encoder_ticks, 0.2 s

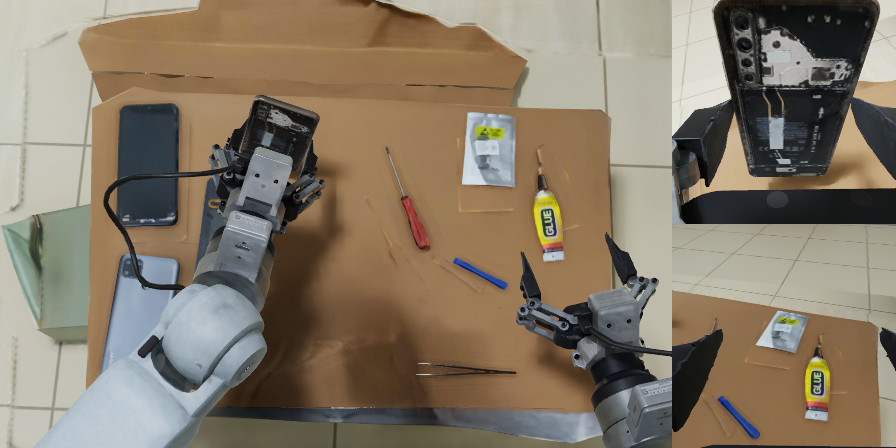R joints -100 67 36 127 21 -11 0, 413 -248 153, 95 14 -29, 15 -99 0, 92. L joints 44 -60 14 -108 -35 33 -30, 575 55 132, 87 -23 -43, -34 -92 -18, 74. Camera 121 22 1224, 30 -2 -95, -7 -100 0
908,2810,2455,3491,2285,1927,2053,92,2547,1367,2202,824,1651,2418,1707,74

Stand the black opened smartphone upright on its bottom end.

908,2810,2455,3491,2285,1927,2053,92,2554,1303,2198,858,1642,2370,1619,57
